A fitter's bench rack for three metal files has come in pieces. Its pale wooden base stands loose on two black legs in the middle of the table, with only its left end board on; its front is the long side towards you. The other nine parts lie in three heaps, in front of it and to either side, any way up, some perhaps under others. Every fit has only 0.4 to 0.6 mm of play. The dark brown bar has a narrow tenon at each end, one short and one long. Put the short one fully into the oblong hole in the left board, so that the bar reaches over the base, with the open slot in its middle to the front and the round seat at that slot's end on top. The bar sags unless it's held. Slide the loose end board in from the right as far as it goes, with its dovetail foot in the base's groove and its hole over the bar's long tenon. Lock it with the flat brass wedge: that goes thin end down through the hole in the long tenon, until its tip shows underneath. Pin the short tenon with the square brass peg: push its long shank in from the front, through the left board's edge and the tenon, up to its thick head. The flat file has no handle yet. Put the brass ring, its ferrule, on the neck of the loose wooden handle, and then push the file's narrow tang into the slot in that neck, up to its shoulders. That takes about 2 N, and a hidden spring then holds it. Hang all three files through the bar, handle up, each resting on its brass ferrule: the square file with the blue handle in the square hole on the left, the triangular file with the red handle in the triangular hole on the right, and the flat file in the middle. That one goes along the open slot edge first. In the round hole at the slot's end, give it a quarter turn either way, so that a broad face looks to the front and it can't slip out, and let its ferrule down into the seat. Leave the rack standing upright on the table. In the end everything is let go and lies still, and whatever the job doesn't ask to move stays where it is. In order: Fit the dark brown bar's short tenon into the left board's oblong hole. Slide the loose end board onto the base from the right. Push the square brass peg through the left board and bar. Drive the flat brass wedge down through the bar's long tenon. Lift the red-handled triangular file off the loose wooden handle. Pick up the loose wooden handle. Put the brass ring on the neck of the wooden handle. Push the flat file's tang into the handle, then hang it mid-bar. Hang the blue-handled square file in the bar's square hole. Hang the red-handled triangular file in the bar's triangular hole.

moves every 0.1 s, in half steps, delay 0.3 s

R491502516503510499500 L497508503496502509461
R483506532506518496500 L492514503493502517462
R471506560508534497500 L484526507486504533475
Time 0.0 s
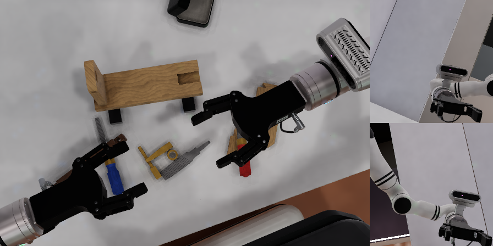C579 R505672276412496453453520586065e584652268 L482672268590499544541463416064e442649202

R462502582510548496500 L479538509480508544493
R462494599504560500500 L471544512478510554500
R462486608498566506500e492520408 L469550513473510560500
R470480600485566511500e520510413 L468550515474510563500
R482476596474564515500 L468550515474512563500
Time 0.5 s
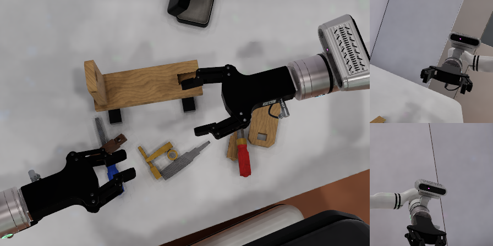C579 R499672291402501480480514597065e584655258 L479678270588528538546464419026e440647201

R499488586463558515500 L467548517474514563500e468460558
R505496571456554517500 L465546516475514561500e477456573
R510516554450548512500 L465544516475514561500
R516532541442542509500 L465544516474514563500
R521552524442538500500 L467542517472516562500
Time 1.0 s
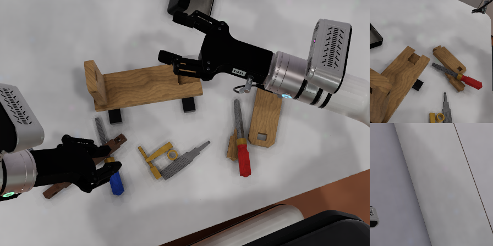C579 R492667316408494540534539585065e588657237 L470693273556582513558473423026e434639214

R522566509440534493500 L468542515471514560500
R533582494443530481500e622470630 L474536515475514555500
R543590485447526472500 L478532512478512549500
R552614463437524464500e532474634 L485522511484508534500
R558608453441520459500 L491514511490506524500
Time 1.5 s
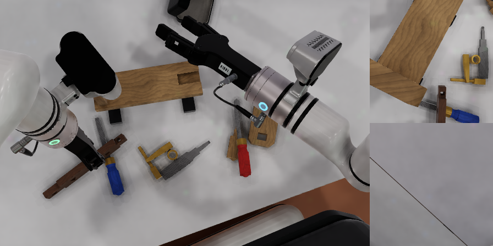C579 R495678320426521564555574539065e597654237 L461705277504599485560486421026e442629237

R561590445450516454500 L495506507495504511500
R568584439456514450500 L502500505
R576568436462512445500 L499500502
R585558435468508441500
R583542445475504444500
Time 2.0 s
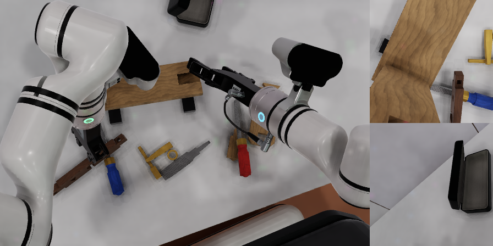C579 R510703310454571554582557495065e600651261 L458709278485596477559490420026e455624248

R580532453480504449500
R559518468489502463500
R540510477494500474500e471486529
R520504489497498486500e486486529
R506498502
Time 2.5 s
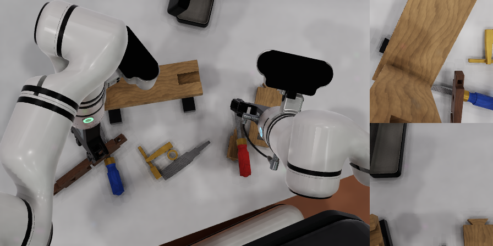C579 R531716297499593536598509480065e583652268 L458709278485596477559490420026e455624248

hold
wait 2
L506510502504500495500
L511522505508500490500
L517540505511498483500
L522550509514496477500
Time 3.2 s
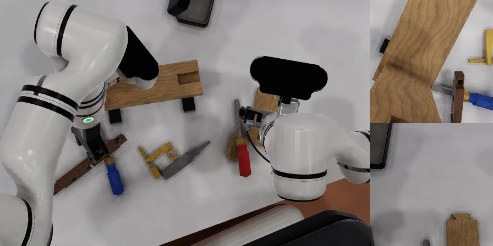C579 R535717294506594534598500481065e580651271 L459709279486597478558490419026e454625247

L517548505510496480500
L512544503508498486500
L507534499505500493500
L504526495
L502518496e500496504
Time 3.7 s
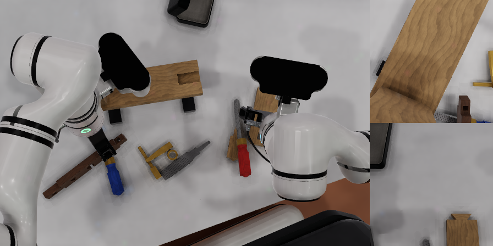C579 R535717294506594534598500481065e580651271 L463719281501599488558489419026e450630241

L500512496e498492506
hold
hold
hold
hold
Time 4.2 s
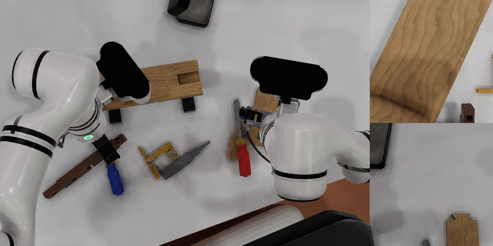C579 R535717294507594534598500481065e580651271 L464724281503599489558489419026e449632240

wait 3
L500500500498500499474
L500500500498500499474
L503500503500500500487
L502500501500500500489
L500500500500500500489
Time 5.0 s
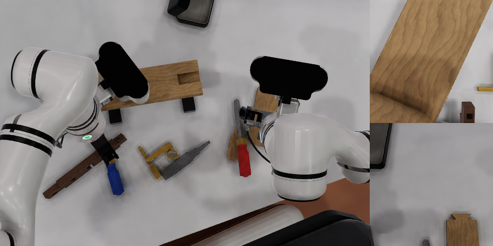C579 R535717294507594534598500481065e580651271 L463724280503599488558489419012e449631240

L498500499500500500489
hold
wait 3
R493500501499498508479 L500494500
R485500500498494516479 L500488500
R473500502499488530487 L510470497503494499490
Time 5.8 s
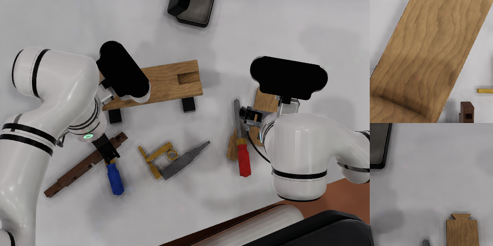C579 R535717294507594534598500481065e582651271 L464724281503599489558489419012e449631240

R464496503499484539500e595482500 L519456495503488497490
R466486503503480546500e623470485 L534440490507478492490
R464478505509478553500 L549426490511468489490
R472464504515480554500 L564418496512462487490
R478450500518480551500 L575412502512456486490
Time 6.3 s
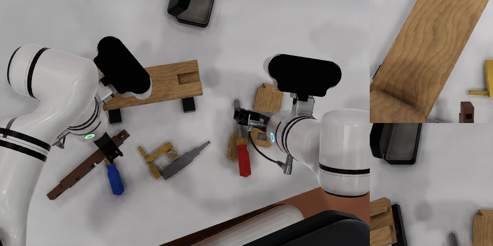C579 R527715294478592532596525492044e596648269 L467716280505600491564490424012e446631238

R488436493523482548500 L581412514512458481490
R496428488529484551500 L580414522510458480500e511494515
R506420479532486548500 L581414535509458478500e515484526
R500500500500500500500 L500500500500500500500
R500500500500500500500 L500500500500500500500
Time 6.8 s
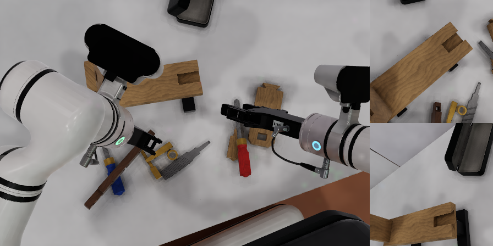C579 R518701294432563537572567518044e625636254 L485694282519598507588487454000e444634235

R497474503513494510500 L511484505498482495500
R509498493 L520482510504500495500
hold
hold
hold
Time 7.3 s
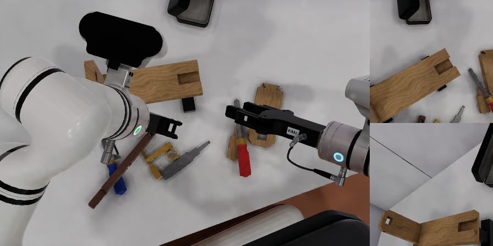C579 R519695293423550539562574527044e630633242 L491687285523596512592482465000e445632237

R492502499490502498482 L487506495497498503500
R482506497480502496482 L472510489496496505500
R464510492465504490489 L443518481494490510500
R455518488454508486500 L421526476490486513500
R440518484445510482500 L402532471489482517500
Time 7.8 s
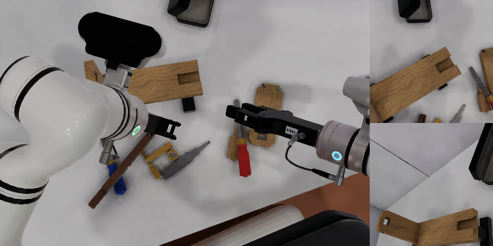C579 R518695292424553537563574523033e628633246 L489688285523597511592482466000e445632236

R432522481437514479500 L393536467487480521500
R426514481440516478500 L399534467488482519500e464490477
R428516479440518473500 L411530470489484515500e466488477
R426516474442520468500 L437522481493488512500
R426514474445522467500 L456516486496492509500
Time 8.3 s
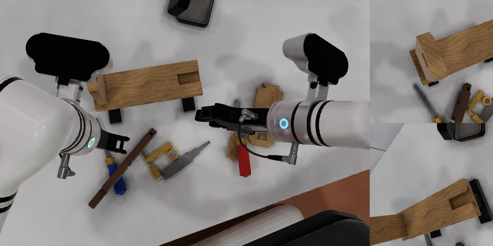C579 R505701289437577514574564479026e610633279 L467695278508600504598493480000e438632231

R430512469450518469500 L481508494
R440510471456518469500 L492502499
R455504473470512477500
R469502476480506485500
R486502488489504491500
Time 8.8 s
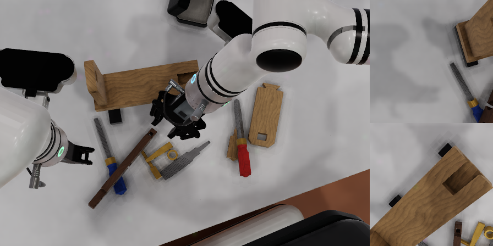C579 R487707286464591479576516437026e573627295 L454699274500600500599500489000e434631228

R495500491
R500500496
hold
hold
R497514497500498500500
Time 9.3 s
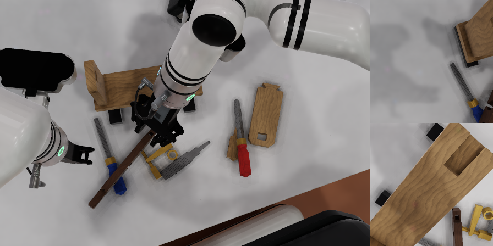C579 R483707283470591472575505434026e559625294 L454699274500600500599500488000e434631228

R493528495502496501500
R487546495504494502500
R484560496504492502500
R483560493502494501500
R484554491502496501500
R489538491
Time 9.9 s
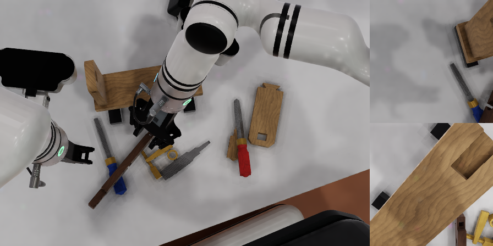C579 R481716283471592473578506438026e556628291 L454699274500600500599500488000e434631228

R490528492
R494516498
R495508496
R496504498
hold
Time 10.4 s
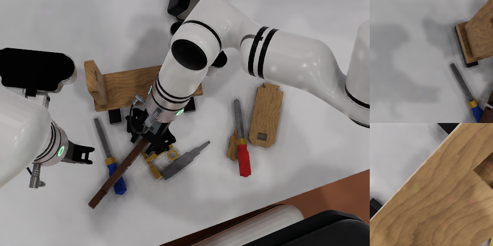C579 R480726282471592473579507439026e550630286 L454699274500600500599500488000e434631228

hold
hold
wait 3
R500500500500500500474
R500500500500500500474
R500500500500500500487
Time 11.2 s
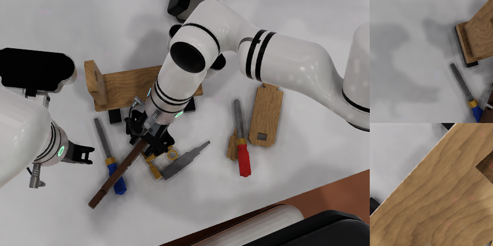C579 R479726282471592473579507439026e549631285 L454699274500600500599500488000e434631228

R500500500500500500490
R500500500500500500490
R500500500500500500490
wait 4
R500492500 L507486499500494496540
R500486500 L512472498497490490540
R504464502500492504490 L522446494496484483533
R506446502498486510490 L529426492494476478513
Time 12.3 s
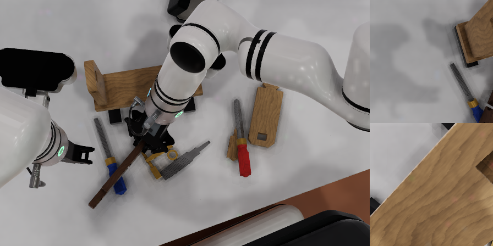C579 R478726281470592473579507439012e550630286 L455699274501600500600499490010e433630228

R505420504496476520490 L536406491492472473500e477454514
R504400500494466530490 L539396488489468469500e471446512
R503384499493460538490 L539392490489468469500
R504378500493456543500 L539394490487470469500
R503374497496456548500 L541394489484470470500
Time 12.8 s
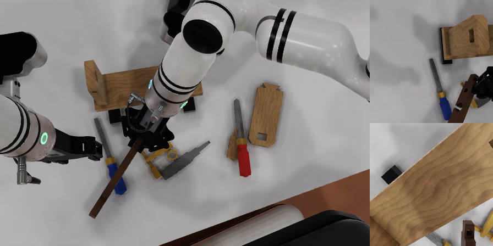C579 R478711280464587466586517452005e556629290 L462681272520598497597481511042e431624231

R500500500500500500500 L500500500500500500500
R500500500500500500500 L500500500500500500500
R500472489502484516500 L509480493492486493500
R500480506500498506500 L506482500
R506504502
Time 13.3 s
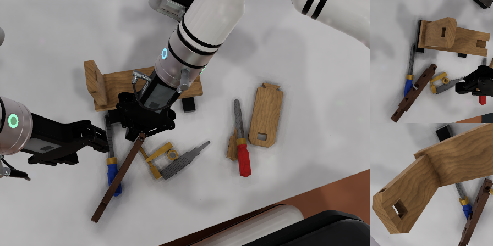C579 R477691279454575452589539474000e563626295 L469664271537593495589466531042e429617234

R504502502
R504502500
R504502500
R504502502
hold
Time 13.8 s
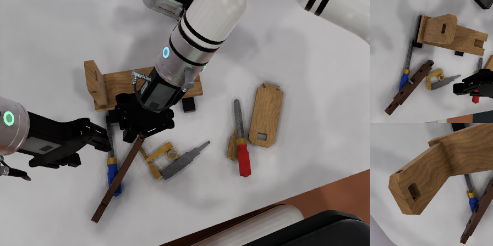C579 R477688279452572451587543478000e564626295 L469662271540592495587464535042e429617234

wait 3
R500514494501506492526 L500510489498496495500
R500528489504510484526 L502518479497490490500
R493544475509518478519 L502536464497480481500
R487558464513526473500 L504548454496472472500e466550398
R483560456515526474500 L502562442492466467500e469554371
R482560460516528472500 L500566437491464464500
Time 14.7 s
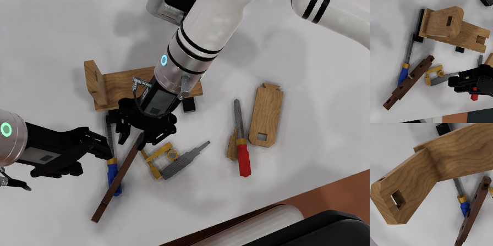C579 R478694277457580458590532470025e562626294 L470665267547588497581458541042e428623225

R483544467513518479500 L501562440490466466500
R485528472509510489500 L504554448491470470500
R492514488504506495500 L504538465492478477500e513520432
R495502491 L502528475494486483500e504506452
Re497488507 L497514490499492493500
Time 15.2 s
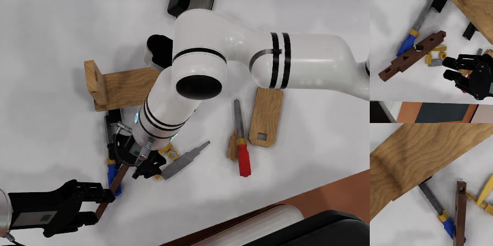C579 R475708269469592476586517453025e554628290 L471680252570571508551442564042e426636200

R496498498e497488507 L497506497
R496496500
hold
hold
hold
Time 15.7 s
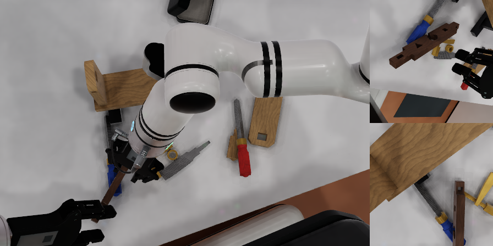C579 R474708269469592476587517453025e553627290 L471684249574566511543441568042e428638191

hold
hold
hold
hold
R494516500
R488530497
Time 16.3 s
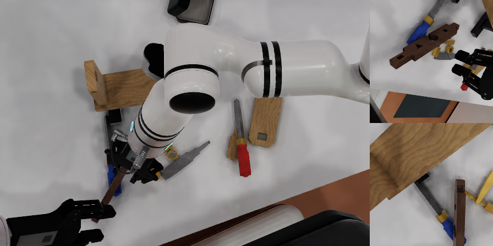C579 R474708268469592476587517453025e552628289 L471684249574566511543440568042e428638191

R482548491
R477560488
R484550487500500500500
R490536487
R496524494e493496497
R498514495e494490504
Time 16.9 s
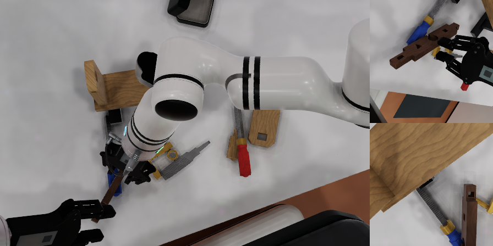C579 R471718268469592476586517452025e548630285 L471684249574566511543440568042e428638191

R496502500
hold
hold
hold
hold
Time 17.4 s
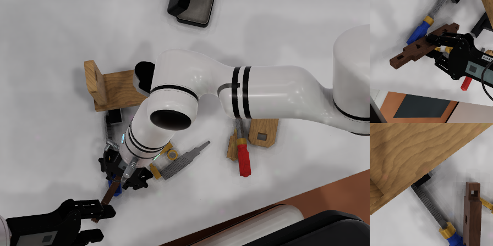C579 R470723266469592476586517452025e546630284 L471684249574566511543440568042e428638191

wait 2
R500500500500500500475
R500500500500500500475
R500500500500500500487
R500500500500500500489
R500500500500500500489
R500500500500500500489
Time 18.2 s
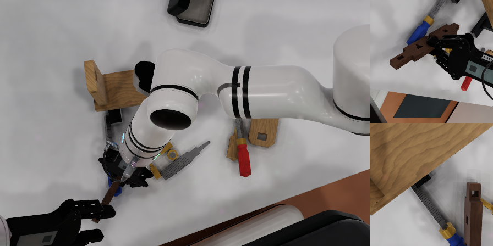C579 R470723267469592476586517453012e546630284 L471684249574566511543440568042e428638191

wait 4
R500492500
R500486500
R501474498
R503466499
R501470503
R500480504
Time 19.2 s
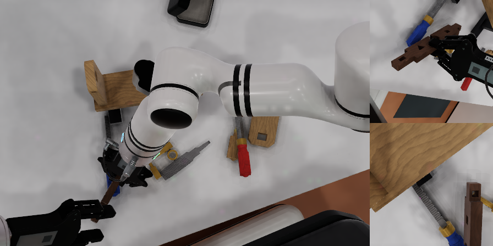C579 R470720266469592476586517452012e547629285 L471684249574566511543440568042e428638191

R500490500e500484511
R501496498e501486509
hold
hold
hold
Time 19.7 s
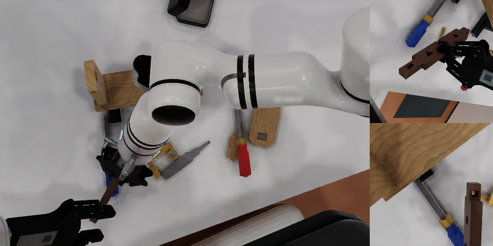C579 R470716267469592476586517453012e547626287 L471684249574566511543440568042e428638191

hold
hold
hold
hold
hold
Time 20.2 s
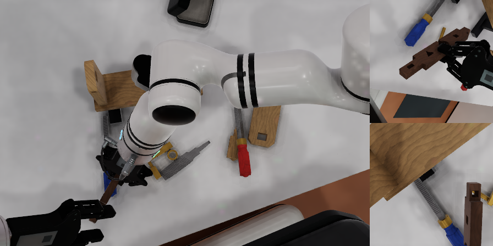C579 R470715267469592476586517453012e547625288 L471684249574566511543440568042e428638191

hold
hold
hold
R511488500495494502490
R520474499490486504490 L501500498
